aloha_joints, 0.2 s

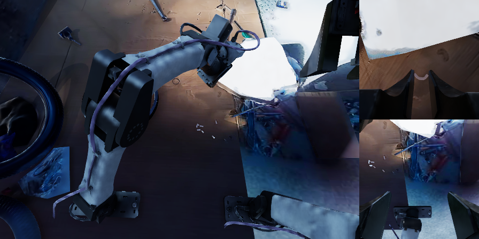R joints -12 85 112 -88 -6 -9, 274 -276 312, 49 0 -87, -2 -100 -2, 87. L joints -35 133 110 -36 11 16, 434 -101 50, 31 -45 -84, -81 -59 1, 22. Camera 59 0 559, 39 3 -92, 4 -100 -1
[-0.611, 2.315, 1.917, -0.623, 0.185, 0.278, 0.25, -0.208, 1.490, 1.951, -1.533, -0.105, -0.157, 1.00]

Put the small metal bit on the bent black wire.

[-0.545, 2.296, 1.918, -0.620, 0.173, 0.247, 0.00, -0.208, 1.490, 1.951, -1.533, -0.105, -0.157, 1.00]
